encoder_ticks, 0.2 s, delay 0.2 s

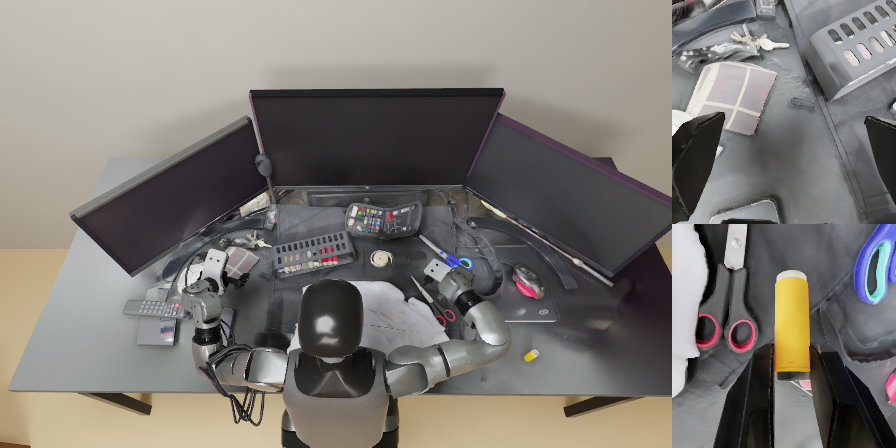R joints -62 -87 52 -11 34 64 43, 273 -307 112, 24 -13 -96, 71 -65 26, 16. L joints -21 55 37 -23 -5 83 -67, 282 298 172, 73 -25 -63, -30 -95 4, 82. Camera -188 -16 1130, 55 4 -83, 5 -100 -1
1343,1060,2640,1917,2440,2781,2532,16,1808,2676,2466,1781,1995,2988,1290,82

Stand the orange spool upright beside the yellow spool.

1302,1013,2783,2055,2216,2624,2733,0,1808,2676,2466,1781,1995,2988,1290,82
